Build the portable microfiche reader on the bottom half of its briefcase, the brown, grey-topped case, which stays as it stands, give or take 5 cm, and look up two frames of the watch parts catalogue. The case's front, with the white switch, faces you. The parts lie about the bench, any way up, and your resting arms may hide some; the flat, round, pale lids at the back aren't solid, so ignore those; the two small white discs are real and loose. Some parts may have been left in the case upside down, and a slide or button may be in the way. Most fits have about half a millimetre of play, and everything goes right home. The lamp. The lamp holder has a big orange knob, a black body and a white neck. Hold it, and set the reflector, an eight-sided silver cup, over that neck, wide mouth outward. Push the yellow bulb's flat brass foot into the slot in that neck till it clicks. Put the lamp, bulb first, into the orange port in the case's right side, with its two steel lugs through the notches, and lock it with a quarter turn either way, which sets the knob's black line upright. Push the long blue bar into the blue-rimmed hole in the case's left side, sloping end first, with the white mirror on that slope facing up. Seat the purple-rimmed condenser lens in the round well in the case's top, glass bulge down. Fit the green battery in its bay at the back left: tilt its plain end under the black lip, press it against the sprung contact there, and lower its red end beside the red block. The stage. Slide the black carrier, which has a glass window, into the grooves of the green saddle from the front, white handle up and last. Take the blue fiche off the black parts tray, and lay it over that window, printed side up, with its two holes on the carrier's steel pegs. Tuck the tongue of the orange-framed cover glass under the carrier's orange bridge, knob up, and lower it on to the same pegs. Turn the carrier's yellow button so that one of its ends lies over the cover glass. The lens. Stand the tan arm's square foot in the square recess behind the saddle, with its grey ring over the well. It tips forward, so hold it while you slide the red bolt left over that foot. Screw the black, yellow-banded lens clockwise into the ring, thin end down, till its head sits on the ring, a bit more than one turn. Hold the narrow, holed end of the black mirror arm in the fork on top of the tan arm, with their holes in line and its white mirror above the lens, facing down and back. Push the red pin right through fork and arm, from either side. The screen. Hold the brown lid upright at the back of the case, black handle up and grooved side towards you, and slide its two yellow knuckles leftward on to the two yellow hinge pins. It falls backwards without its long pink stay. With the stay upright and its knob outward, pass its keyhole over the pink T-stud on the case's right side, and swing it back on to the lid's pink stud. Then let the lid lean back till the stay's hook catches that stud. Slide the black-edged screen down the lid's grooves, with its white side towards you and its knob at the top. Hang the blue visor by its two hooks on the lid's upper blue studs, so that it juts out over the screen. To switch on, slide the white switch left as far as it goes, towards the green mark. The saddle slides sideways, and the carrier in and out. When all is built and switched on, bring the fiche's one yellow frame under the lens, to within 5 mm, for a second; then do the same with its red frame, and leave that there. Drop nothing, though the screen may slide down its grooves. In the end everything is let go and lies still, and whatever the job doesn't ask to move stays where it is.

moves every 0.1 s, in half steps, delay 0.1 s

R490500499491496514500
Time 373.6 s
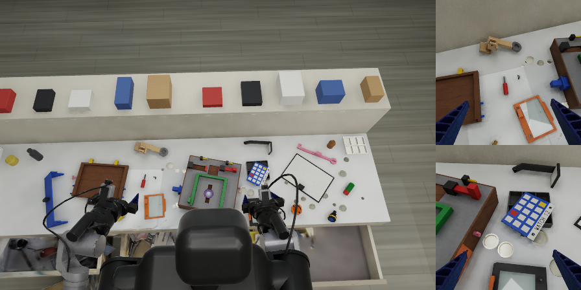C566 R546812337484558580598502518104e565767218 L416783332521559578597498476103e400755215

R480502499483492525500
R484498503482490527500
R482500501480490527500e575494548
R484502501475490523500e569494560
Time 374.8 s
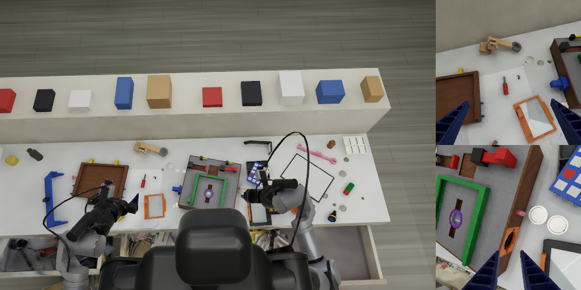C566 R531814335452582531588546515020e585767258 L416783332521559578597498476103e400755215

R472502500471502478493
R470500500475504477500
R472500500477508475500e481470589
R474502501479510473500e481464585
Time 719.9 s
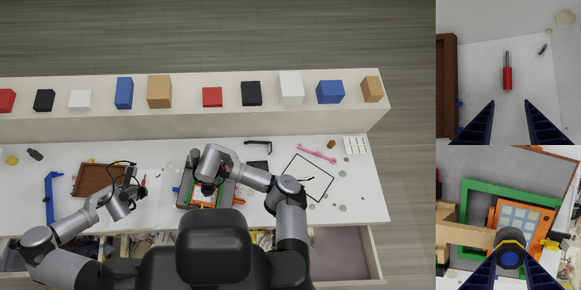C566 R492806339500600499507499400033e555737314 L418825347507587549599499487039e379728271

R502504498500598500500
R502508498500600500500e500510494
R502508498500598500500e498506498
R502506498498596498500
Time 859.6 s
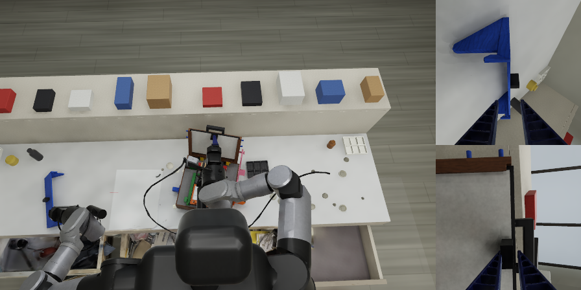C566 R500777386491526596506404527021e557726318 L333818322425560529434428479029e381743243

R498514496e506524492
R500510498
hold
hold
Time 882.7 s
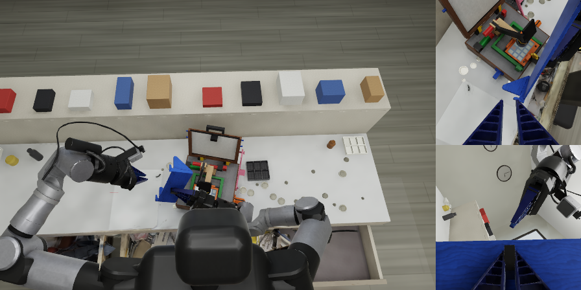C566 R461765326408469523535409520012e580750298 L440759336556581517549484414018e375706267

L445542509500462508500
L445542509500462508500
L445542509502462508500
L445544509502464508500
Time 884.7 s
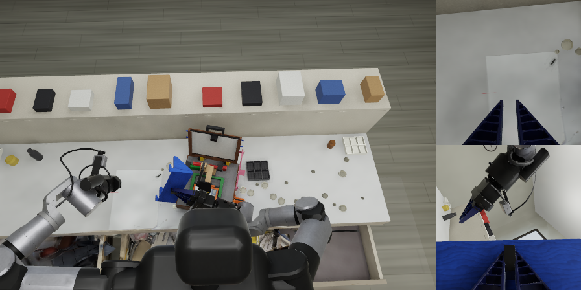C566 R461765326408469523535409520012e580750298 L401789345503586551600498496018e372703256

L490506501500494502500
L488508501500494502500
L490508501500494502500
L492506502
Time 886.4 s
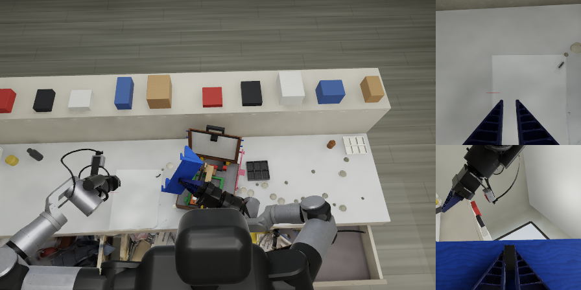C566 R469760335411466530541411522012e585746298 L398791346499586552600500502018e372706256

R549474551496510508490
R530484532496506504490
R530484536496508504490
R540478544494510508490
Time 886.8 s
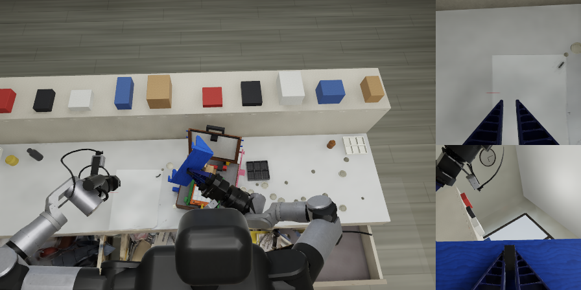C566 R477756343414463536546414522012e588744297 L398791346499586551600500502018e372706256

R547476553493512510490
R530486534496508506490
R532486536494510508490
R541482546489512511490
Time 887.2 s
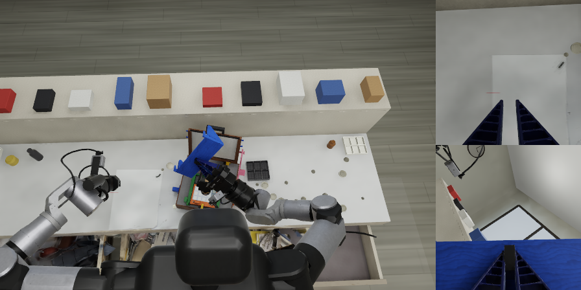C566 R484752351419460544553418523012e591742297 L398791346499586551600500502018e372706256

R547478555489514513490
R530488534494508508490
R530490534491510510490
R541486548485516513490
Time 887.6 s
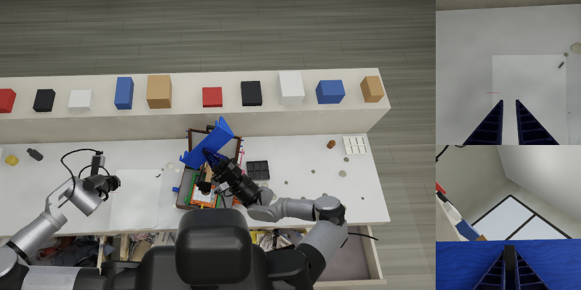C566 R492749360426458553561424524012e592741296 L398791346499586551600500502018e372706256

R538484544485514513490
R536486542483516515490
R541486550477520519490
R535488546475520519490
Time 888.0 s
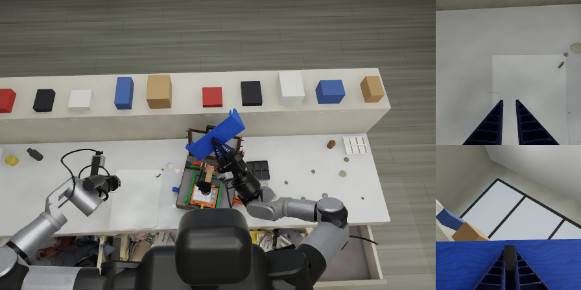C566 R500746370439458567572435525012e593741295 L398791346499586551600500502018e372706256

R530490538475520517490
R522494531475520517490
R519494527473518519490
R515498521473518519490
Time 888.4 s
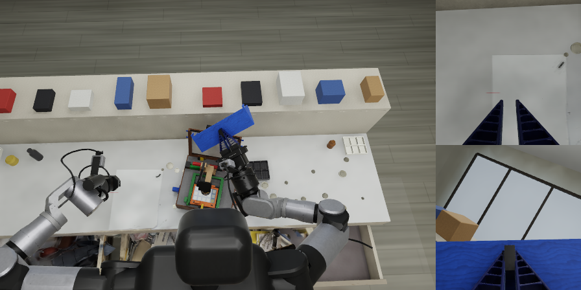C566 R506745379455466583583450525012e593743294 L398791346499586551600500502018e372706256

R511498519473520517490e482520501
R505500514473518517490
R507498514473518517490
R505502512471520514490
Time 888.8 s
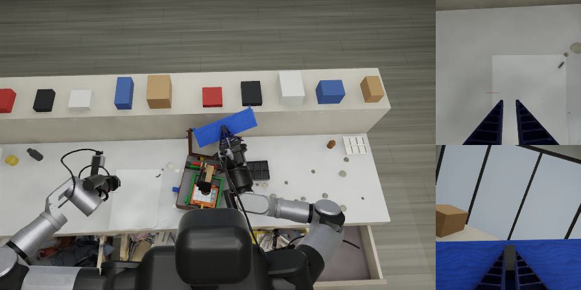C566 R509746383472481594591465521012e589746295 L398791346499586551600500502018e372706256

R499500510473520517490
R496502506473518517490
R496506506473518515490
R494506502473520513490
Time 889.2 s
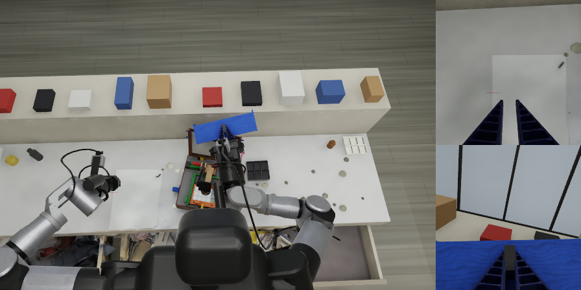C566 R510748385487500599597479513012e580748299 L398791346499586551600500502018e372706256

R492510500471520512490
R486512497471520512490
R482516493473522513490e417520509
R477522485473522513490e410522503
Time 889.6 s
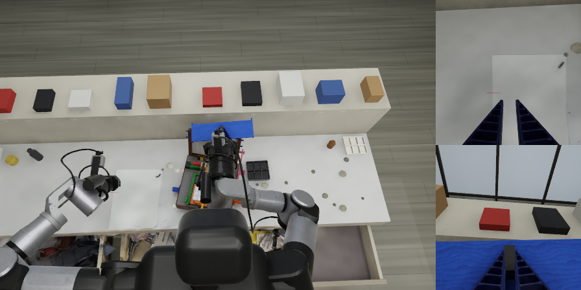C566 R507751384501521598599490501012e566749304 L398791346499586551600500502018e372706256

R473530480469522512490
R473530484471520510490
R477526489477516511490
R484522491482514507490
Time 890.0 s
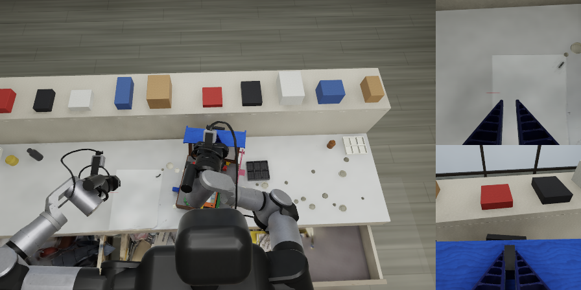C566 R501758380512542590599497488012e549751305 L398791346499586551600500502018e372706256

R494516504490508503490
R499514514
R503514516498502502490
R503512514496502502490e507486512
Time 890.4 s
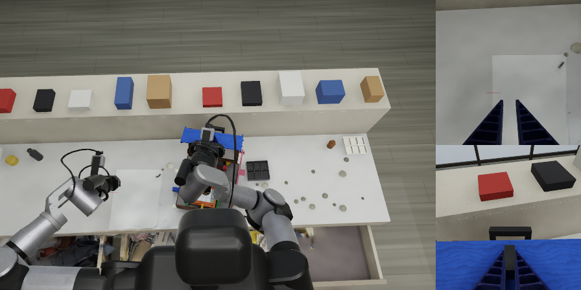C566 R499761380515548587599499484012e544750306 L398791346499586551600500502018e372706256

R503510512e507482514
R503506512500502498490
R501510510
R501508510498502500490
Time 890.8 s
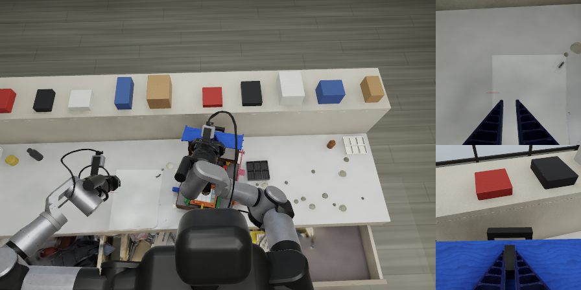C566 R500763383516549586598499482012e545748307 L398791346499586551600500502018e372706256

R500504506
Re506490506
Re506492506
R504498502
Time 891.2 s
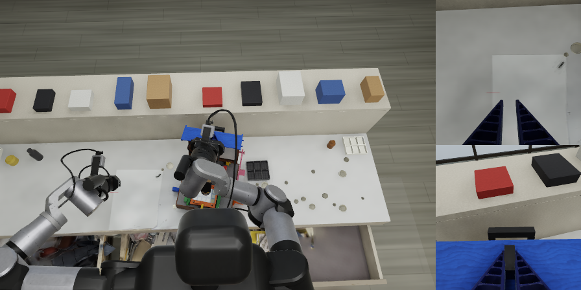C566 R499764383516550585598500482012e545747308 L398791346499586551600500502018e372706256

hold
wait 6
R504502504502502502490
R508504508502502504490
R506504504
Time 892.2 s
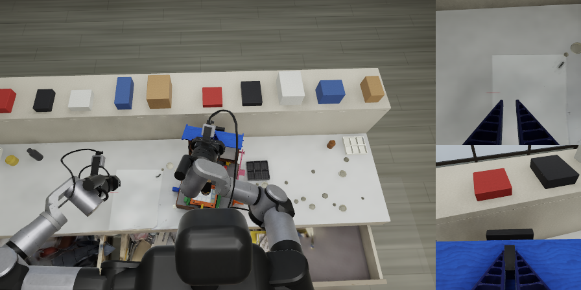C566 R500764384516550585598500481012e546747308 L398791346499586551600500502018e372706256

R506502504500500504490
R506502508502502506490e516490507
R504502506e515486511
R498502502
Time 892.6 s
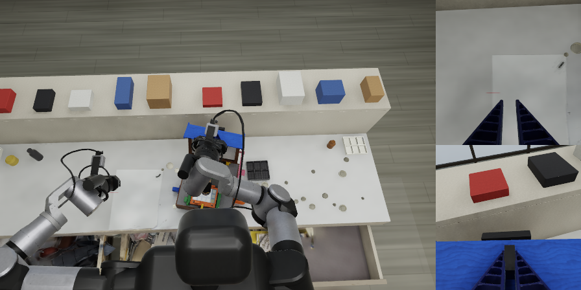C566 R502765385516550585598504480012e548747308 L398791346499586551600500502018e372706256

R500508500
R498510500
R498510500
R498506500
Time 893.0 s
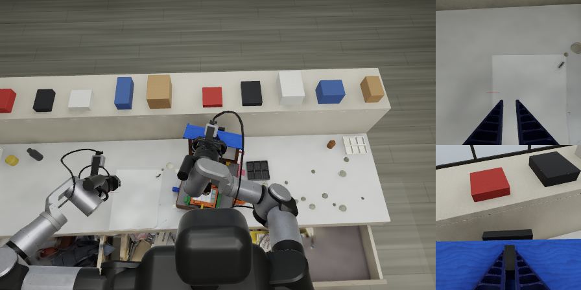C566 R501766385515549586598504480012e548746309 L398791346499586551600500502018e372706256

R496506500498500498490e504488508
R496506500498498496490e503484510
R498504500498498494490
R498504500
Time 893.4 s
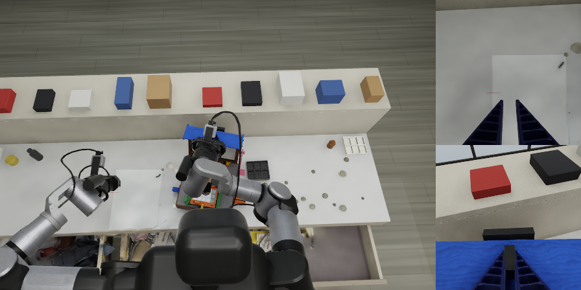C566 R501767385516550585598502481012e549745310 L398791346499586551600500502018e372706256

R500504502500498496490
R500506504
R502504506
R502506504e506488508
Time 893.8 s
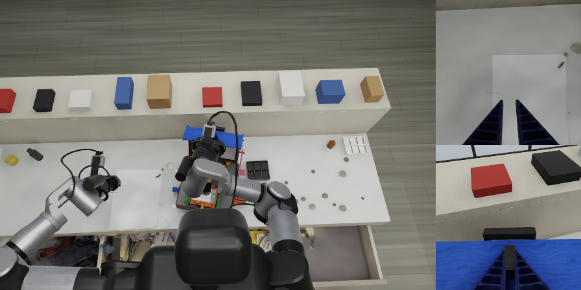C566 R501768386516549585598500482012e549744310 L398791346499586551600500502018e372706256

R502508502e508486508
R500508500
R500500500
R500500500
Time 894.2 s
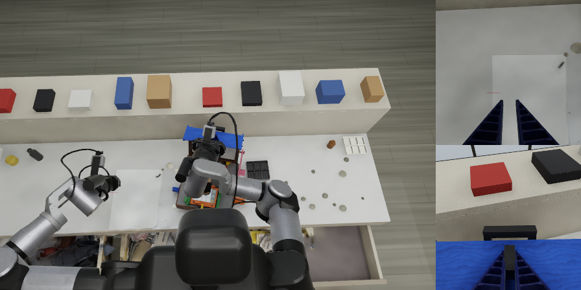C566 R501769386516549586598500482012e549743311 L398791346499586551600500502018e372706256

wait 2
R500502498
R500504496
R500506496
R498506498
R498506498
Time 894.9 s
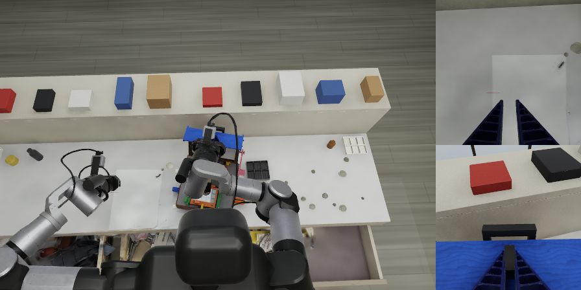C566 R501770385516549585598500482012e550743311 L398791346499586551600500502018e372706256

R500508496e504492506
R500510496e506490506
R498506498
R498506498
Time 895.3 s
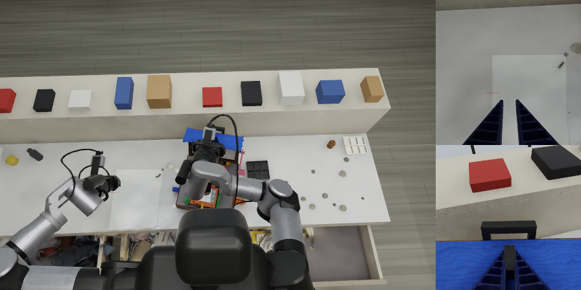C566 R501771385516549586598500481012e550742311 L398791346499586551600500502018e372706256

R498508498
R498508498
R500508498
R500500500
R500500500
hold
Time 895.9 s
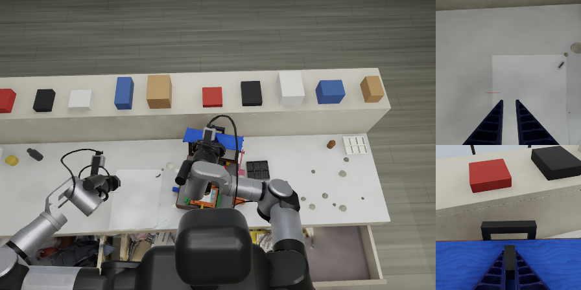C566 R501771385516549586598500481012e550742311 L398791346499586551600500502018e372706256

hold
hold
R500502500500500500514
R500502500500500500512
R500502500500500500509
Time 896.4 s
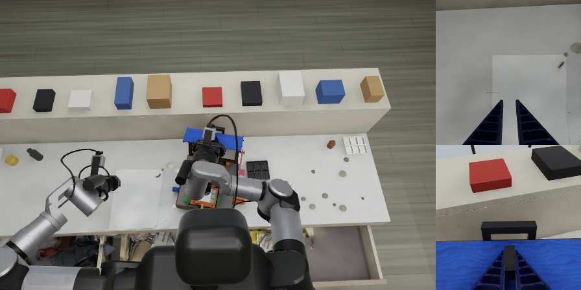C566 R501771385516549586598500482018e550742311 L398791346499586551600500502018e372706256

hold
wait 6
R495486478
R492474458
R490462457494498502500
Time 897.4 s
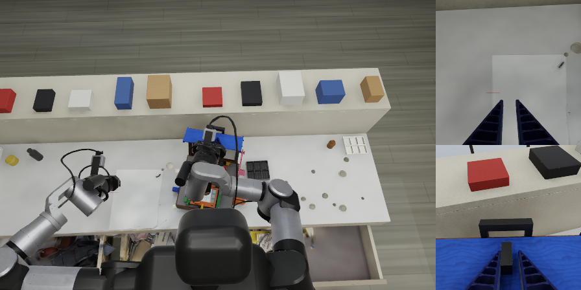C566 R501770382517549585598499481022e551741312 L398791346499586551600500502018e372706256

R494456466486498503500
R503464474476500507500
R519466485470500504500e524408529
R516496465470500506500
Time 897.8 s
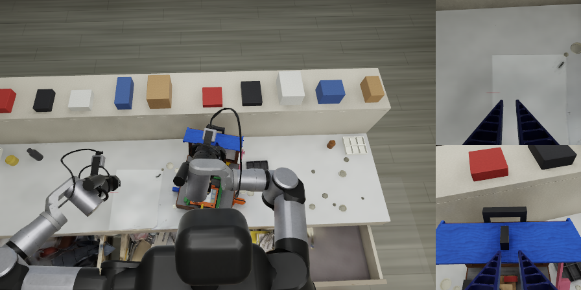C566 R501765374515563576598499482022e553728317 L398791346499586551600500502018e372706256

R515514449474500507500
R511524443476498505500e524474503
R513522447482500503500e524478501
R509528442482500503500
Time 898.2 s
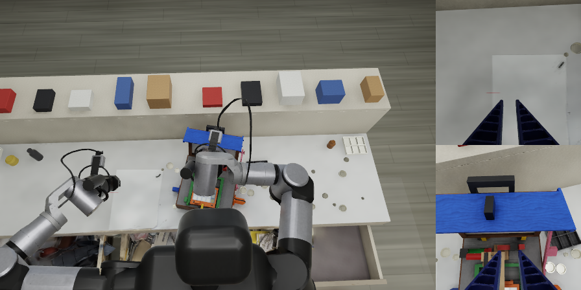C566 R504768364512577562598500481022e558722319 L398791346499586551600500502018e372706256

R510534436480498503500
R508520460488500503500
R506522460490500501500e518484501
R507532446486500503500e520482501
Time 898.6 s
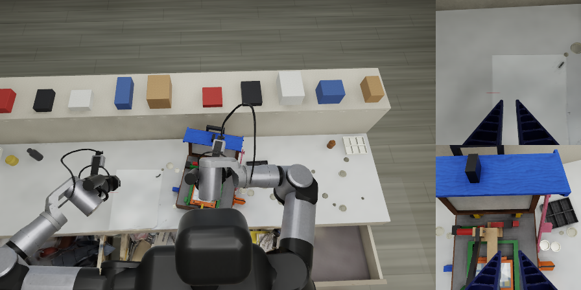C566 R506774353510584553598500481022e561722318 L398791346499586551600500502018e372706256

R509536440484498501500
R506524462490498501500
R506528462492498502500
R507540452490500501500e516488499
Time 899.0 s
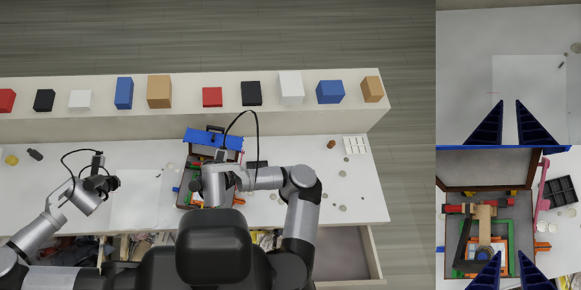C566 R507781344509589545598500481022e565721318 L398791346499586551600500502018e372706256

R507548442488498501500e516484499
R508526466494498500500
R506532464492498502500
R504544456492500502500e506500498
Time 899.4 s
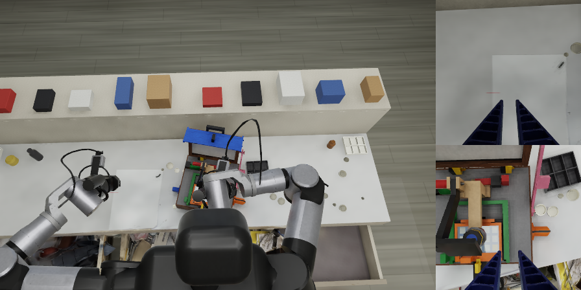C566 R508788335508592540598500482022e567721317 L398791346499586551600500502018e372706256

R507554448492500502500e504498500
R506532468
R506534468494498500500
R502546460494500500500
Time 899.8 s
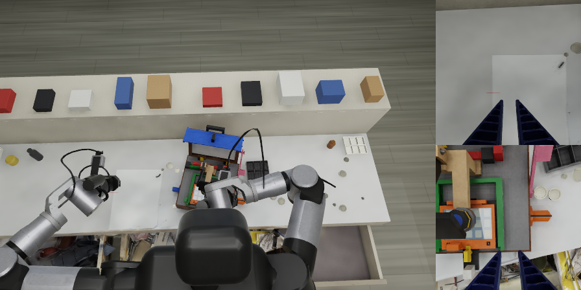C566 R510797326506594534598500481022e568722317 L398791346499586551600500502018e372706256

R505556448492500500500e496516498
R502536464494498502500e498500500
R506534472496498500500
R504542468496498502500
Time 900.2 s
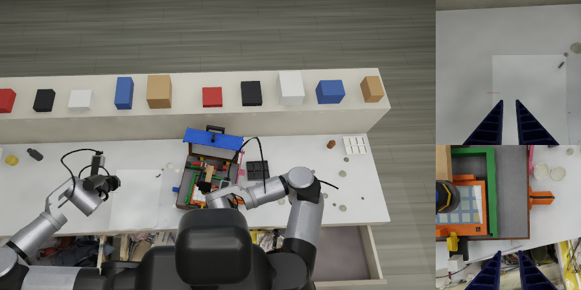C566 R510806319506595530598500481022e568725316 L398791346499586551600500502018e372706256

R504546460492498502500
R504538468
R501520484
R500518494
